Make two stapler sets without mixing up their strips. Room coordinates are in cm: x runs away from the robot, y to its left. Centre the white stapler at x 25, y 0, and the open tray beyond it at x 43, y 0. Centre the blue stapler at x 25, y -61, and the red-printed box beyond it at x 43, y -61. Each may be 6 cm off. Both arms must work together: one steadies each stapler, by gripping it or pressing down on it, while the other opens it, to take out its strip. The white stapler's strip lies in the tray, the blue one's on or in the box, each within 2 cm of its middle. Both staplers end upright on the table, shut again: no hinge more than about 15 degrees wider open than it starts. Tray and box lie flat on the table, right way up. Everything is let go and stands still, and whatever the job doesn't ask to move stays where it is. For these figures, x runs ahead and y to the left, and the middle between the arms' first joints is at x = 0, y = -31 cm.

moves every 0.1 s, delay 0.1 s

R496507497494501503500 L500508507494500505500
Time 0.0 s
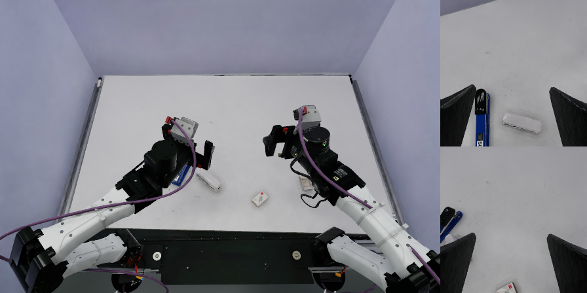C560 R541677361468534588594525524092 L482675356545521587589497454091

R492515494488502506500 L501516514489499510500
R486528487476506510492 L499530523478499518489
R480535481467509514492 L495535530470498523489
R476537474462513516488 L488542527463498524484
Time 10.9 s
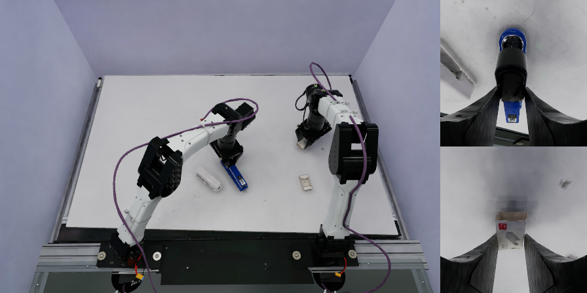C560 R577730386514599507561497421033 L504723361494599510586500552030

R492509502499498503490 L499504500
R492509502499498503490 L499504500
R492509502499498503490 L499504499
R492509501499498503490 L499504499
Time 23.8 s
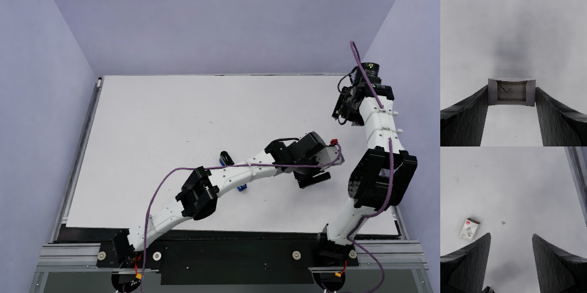C560 R605696390523585548590499457054 L575719346569572511517499401054

L493509499
L496509500
L503495504503500495490
L511472507505500491490
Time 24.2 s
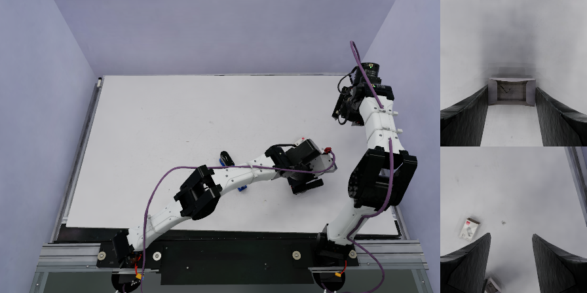C560 R605696390523585548590499457054 L570730344562578508517497402054

L513463508505500490490
L509465506504500491490
L508466505504500492490
L507466505504500493490
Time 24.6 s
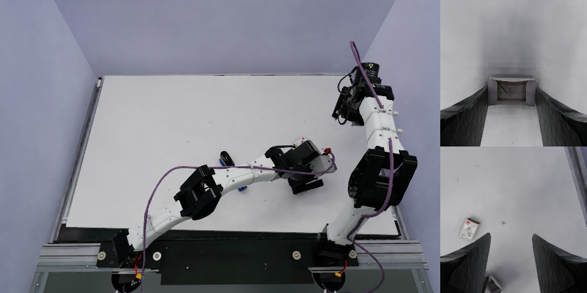C560 R605696390523585548590499457054 L571731344564576509517497402054

L506467505504500493490
L505467504503500494490
L505467504503500494490
L505467504503500494490
L505467504503500494490
L505467504503500494490
L505468504503500494490
L505469504503500494490
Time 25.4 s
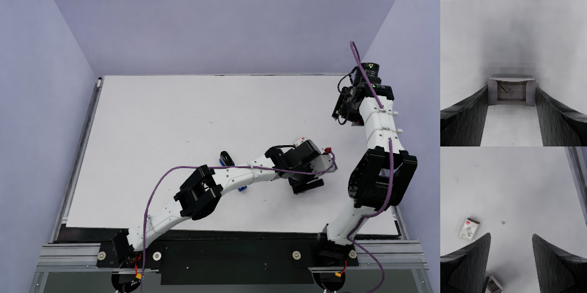C560 R605696390523585548590499457054 L571729345565576510517498401054

L504476503503500495490
L503487503502500497490
L502495502
L501499503
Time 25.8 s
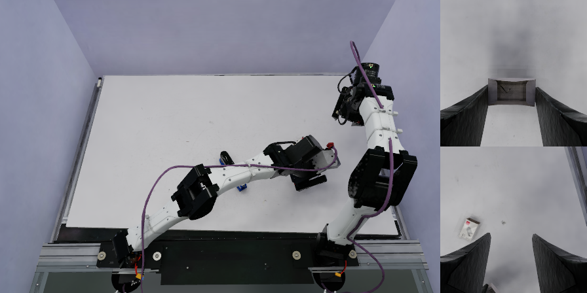C560 R605696390523585548590499457054 L572723345568573511517499401054

L501499502
L501499502
L501499502
L501499502
L501499503
L501500502
L501499502
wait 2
L494500510501498500490
L487500519501497500490
L472500533501494500490
L459500548500491500490
L447499560501489499490
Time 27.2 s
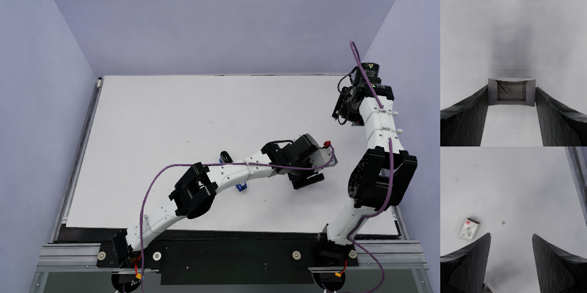C560 R605696390523585548590499457054 L569723348567573513520499402054

L444497565501489498490
R490502503499497500500 L442499559502490498490
R479503506498495500500 L443500552501491498490
R459506510496489501500 L441503545501492498490
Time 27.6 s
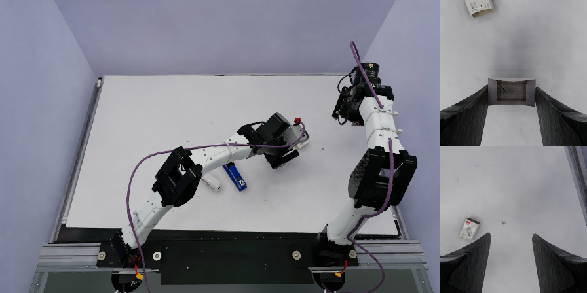C560 R605696390523585548591499458054 L549722368564573524535500406054

R440509514494484502500 L440503542500492498490
R425513513492480502500 L436503540500492498490
R419514512491479503500 L434502539501492498490
R417514504490478503500 L431503534501492498490
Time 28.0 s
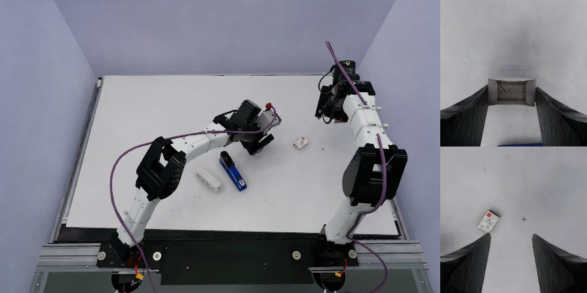C560 R588698394515587548596498472054 L529722382561573532547499412054

R417513500490478503500 L430503530501492499490
R417513493489478502500 L430504526500491499490
R417514488489478502500 L429504523500491499490
R418515482488479501500 L427506518500491499490
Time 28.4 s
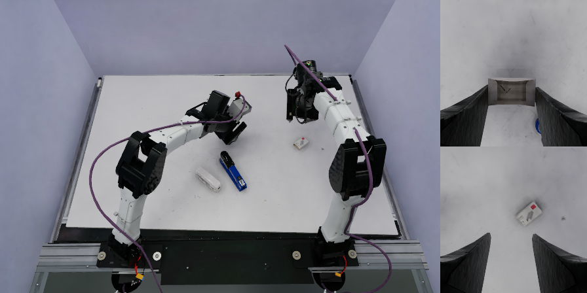C560 R562702394504590543600498495054 L505721393556572540559500419054

R419515477488479500500 L425507515500491499490
R421515471488479500500 L424507510500491499490
R423515466488479499500 L425507507500491499490
R426515460488479499500 L425507501499491499490
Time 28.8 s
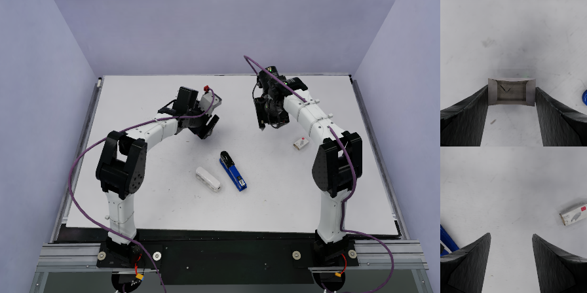C560 R537706388496593536598497518054 L480721398549572549570500429054

R427515457488479498500 L425507498499491499490
R432515453488479497500 L425508492499490499490
R436515451488480497500 L425509488499490499490
R450515455489484497500 L426510483499490499490
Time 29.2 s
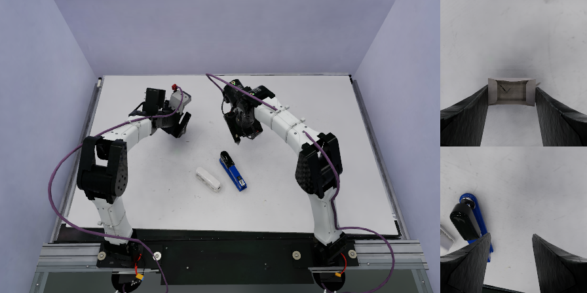C560 R515709377491596527592498540054 L454721399541572556580501440054

R462513461490487497500 L427510480499490498490
R479512474492492497500 L434511477499491498490
R490510485494496498500 L440513474499492498490
R496508491495498498500 L463522480498496498490
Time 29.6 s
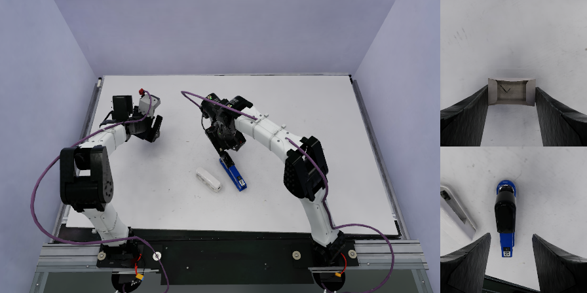C560 R503713367490597521585498552054 L430721393532571563589501454054

R498506493496499499500 L483531486
R498506493496499499500 L499532492498503498490
R498506493496499499500 L506532494498504498490
R498506493496499499500 L505528495497504498490
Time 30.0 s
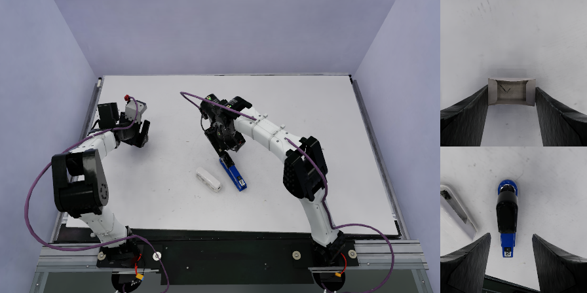C560 R503713367490597520585498552054 L421723390528570566591502459054

R498506493496499499500 L505526495496503498490
R498506493496499499500 L505525494495503498490
R499506494496499498500 L506526493494503497490
R499503495497499499500 L505526491494503497490
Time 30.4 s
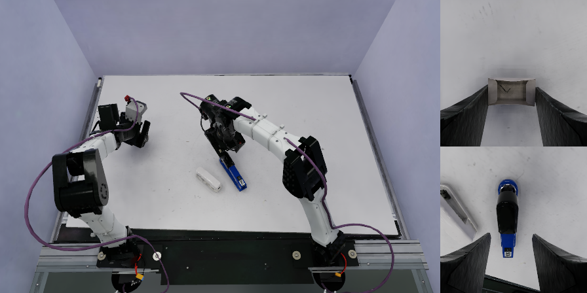C560 R503714366490598519585498552054 L421723391528569567591504459054

R499500497 L505527491493503497490
R498497498 L506527491493503497490
R498497498 L506527491493503497490
R498497499 L506526491493503497490
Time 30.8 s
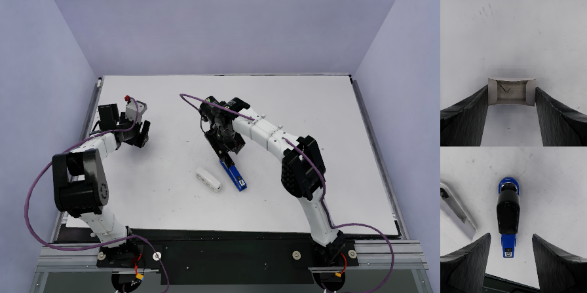C560 R503715365491598517585499552054 L421723391528568567591504459054

R498497499 L505526491493503497490
R498497499 L506526491493503497490
R498497499 L506526491493503497490
R498497499 L506526491493503497490
R498497499 L505526491493503497490
R498497499 L506526491493503497490
L505524491494503498490
L505518492495502498490
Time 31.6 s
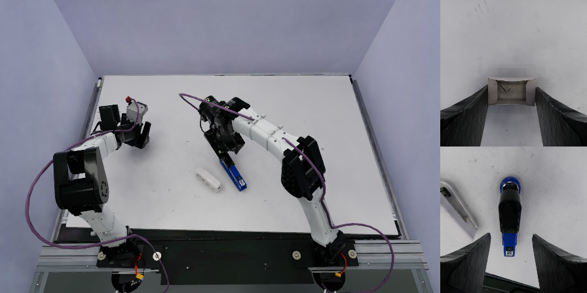C560 R503715365491598517585499553054 L421725391529569566591502458054

L504517493496502499490
L504516493496502498490
L503516493496502498490
L503516493496502498490
L504516493496502499490
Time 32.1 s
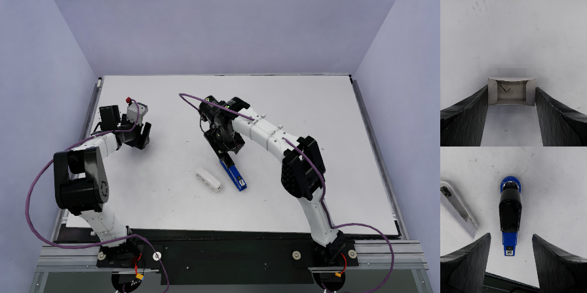C560 R503714365491598517585499553054 L421726390529570565590502457054

L504516493496502499490
L504516493496502499490
L503515494496501499490
L503515494496501499490
L503515494496501499490
L502515494496501499490
L502515494496501499490
L502515494496501499490
L502513495496501499490
L502513495497501499490
L502512495497501499490
L502512495497501499490
L502512495497501499490
L502511495497501499490
L502511495497501499490
L502511495497501499490
L502511496497501499490
L502511496497501499490
L502510496497501499490
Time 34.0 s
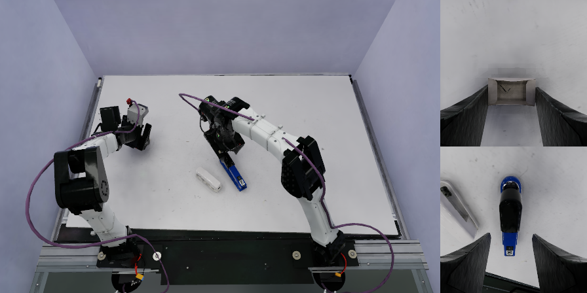C560 R503714365491598517585499553054 L421727390530570565590501457054

L502509496497501499490
L502508496
L502508496
R500508499 L502510496
R499515499500501500500 L502513496
R499523498 L502514497
R499529498500502499500 L502513498
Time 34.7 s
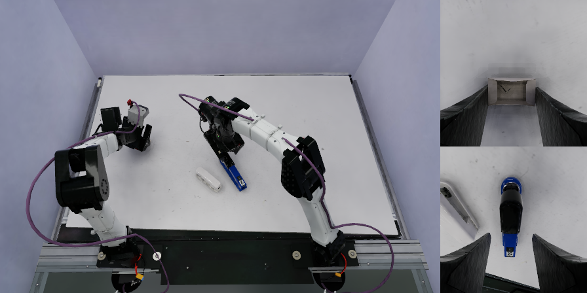C560 R503716365491598517585499553054 L422729389530571563590500457054

R499529500500502500494 L501509499
R498526502501502501494 L501506500
R498522503501502501495 L501504500
R499519502 L502503500
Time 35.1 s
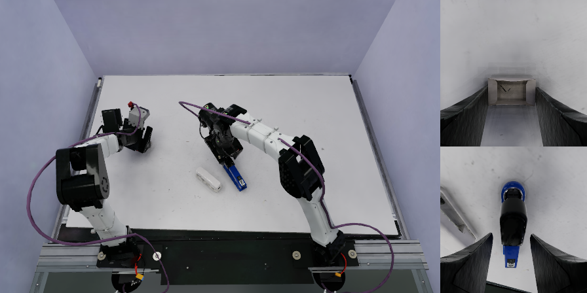C560 R502722364491598516585499553049 L422731389530572563590499457054

R499513502 L501503499
R500510500 L501503499
R501508499 L502503499500501499522
R502508498 L502503499500501499522
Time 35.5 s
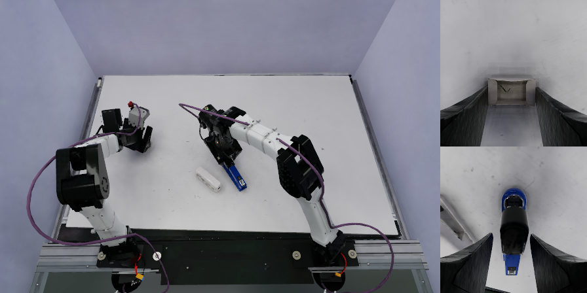C560 R502724365490598517585499553048 L422731389530572563590500457055

R502508498 L502504499500501499519
R503508498 L501503499
R503508498 L501503499
R503508498 L501503499
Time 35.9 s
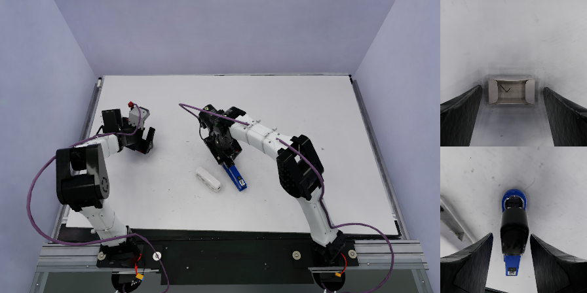C560 R501724365490598517585499553048 L422731389530571563590499457075

R503507498 L501503499
R502507498 L501493498
R502507498 L501483497
R503507498500502500460 L500468496
R503507498500502500460 L500453496
R503507498500502500465 L499442500
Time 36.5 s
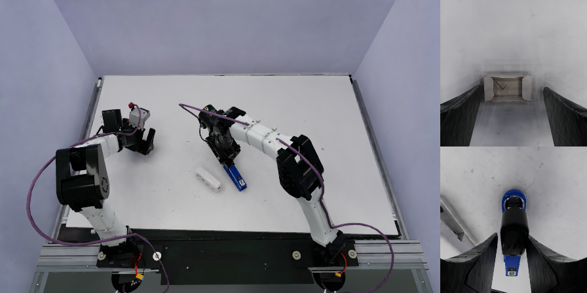C560 R502725365490598517585499553033 L422731387532573561590497456075

R502506498499502500472 L498441501503501501500
R502506498499501500472 L498459498
R502505498499501500472 L499478494
R503505498 L499494493
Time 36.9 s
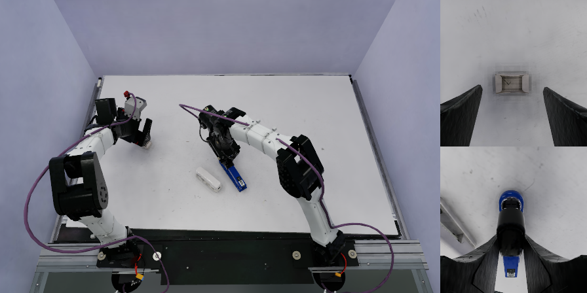C560 R502725365490598517585499553030 L422718389532571563589500455075

R503505498 L499500495
R503505498 L498500498
R503504498 L498501498
R503504498 L498500498
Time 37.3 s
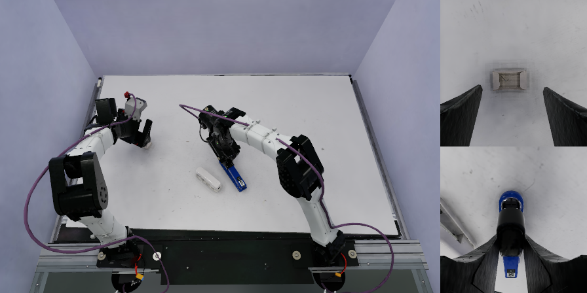C560 R502725365490598517585499553030 L422718388532572562589499455075

R503504498 L498499499
R503503498 L498498500
R503504498 L498498500
R503504498 L498498500
R503504498 L498498500
R503504498 L498498500
R503504498 L498498500
R503504498 L498498500
R503504498 L498498500
R503504498 L498498500
R503504498 L498498500
R503504498 L498498500
R503504498 L499498500
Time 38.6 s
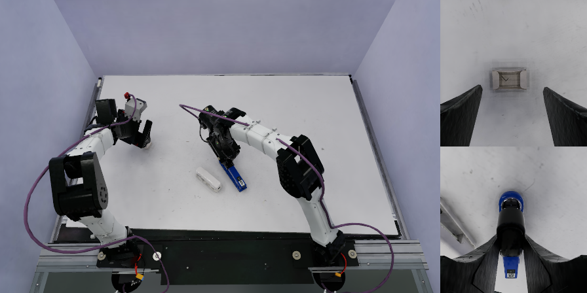C560 R502725365490598517585499553030 L422719388532572562589499455075

R503504498
R503504498
R503504498
R503494498 L510493499502504499500
R503483498 L520487499503507498500
R505469495504496502490 L540476497505515495500
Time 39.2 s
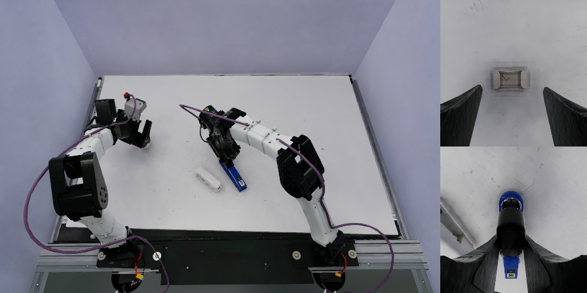C560 R502725365490598518585499553030 L422719388532572562589499455075

R507455493508491505490 L556464494506521493500
R510446489513485509490 L572454488507528491495
R510438487518479513490 L577448483508531490495
R507434489521475518490 L576443478508532489494
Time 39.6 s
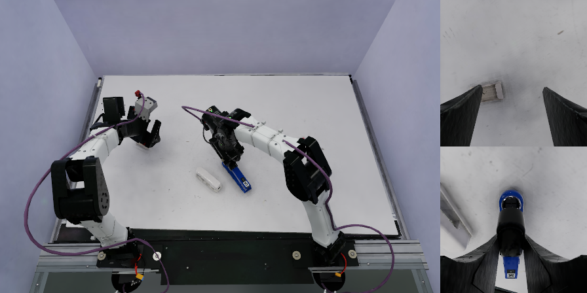C560 R505721361488598519582499557030 L437712386547567558579496439073

R502435493524473522490 L575443472508532489500
R499438496523472524490 L572444464506532488500
R499442497523472525490 L571446458505532488500
R499442499522472526490 L567446452505532487500
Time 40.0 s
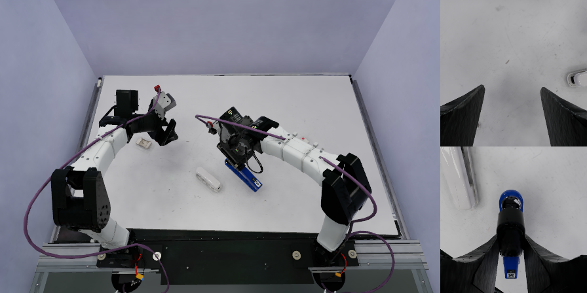C560 R509707354467591527567501575030 L458698380569556545557496418069

R500441499521472527490 L564446447504532487500
R499438498520471529490 L559446441504532487494
R497437495520470530490 L555445438504532487494
R496437492518469532490 L549447434503532487494
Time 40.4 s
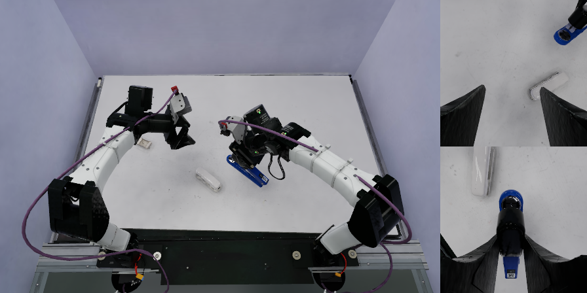C560 R514696351444578527548504587030 L477684367586545525529497404065

R496437489517469532490 L545449432502531487500
R496436487515469533490 L544464444500524489500
R497437484515469533490 L544478457499518492500
R495444485513473527490 L538491473498510495500
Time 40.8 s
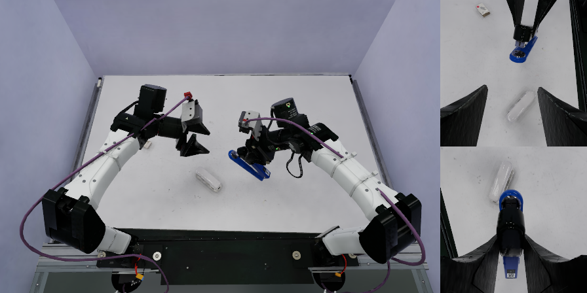C560 R517685349422560518528507596030 L491672351594534501501501400062

R493451486511479521490 L531499486497504497500
R492461488509484515490 L518502495497501499500
R492465490508488512490 L509501499497499500500
R494467495509492510490 L504501502498498501500
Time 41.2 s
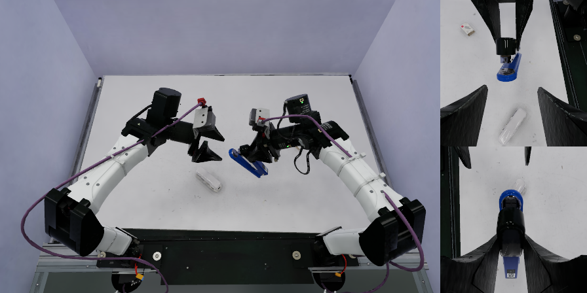C560 R517679346412547508513508599030 L499670346595530494493501400062

R495468498509494509490 L503503501497498501500
R495469500509495508490 L503503501497498502500
R496469500509495508490 L503504501497498502500
R496469500509495508490 L502504500497498502500
